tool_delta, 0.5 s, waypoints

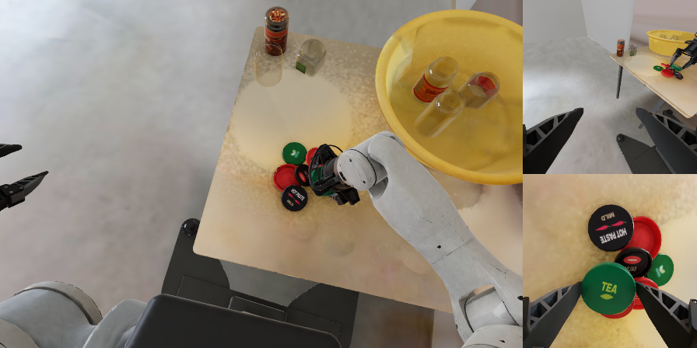R 161 828 275, -18 97 15, -52 -22 83, 76. L -470 658 255, 55 57 61, 75 0 -67, 82. Camera 860, 0 94 33, 100 0 0

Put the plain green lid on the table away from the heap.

R500499490500500500488
